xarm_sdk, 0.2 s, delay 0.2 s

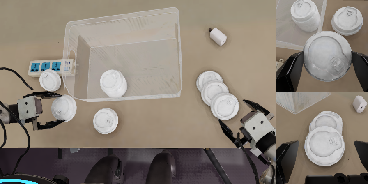R 280 -305 60, 68 59 -43, 68 -72 9, 81. L 242 181 130, 30 -65 -70, -95 -28 -15, 70. Camera 155 -194 705, 24 24 -94, 11 -97 -22
right.set_servo_cartesian([279.9, -305.1, 60.1, 167.7, -63.7, 54.3])
right.set_gripper_position(843)
left.set_servo_cartesian([242.3, 180.6, 129.6, -167.6, -44.3, -82.3])
left.set_gripper_position(728)

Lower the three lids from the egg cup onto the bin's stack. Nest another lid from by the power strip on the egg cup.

right.set_servo_cartesian([279.9, -305.1, 60.0, 167.7, -63.6, 54.3])
right.set_gripper_position(850)
left.set_servo_cartesian([223.2, 123.7, 99.6, -181.1, -40.3, -86.3])
left.set_gripper_position(682)
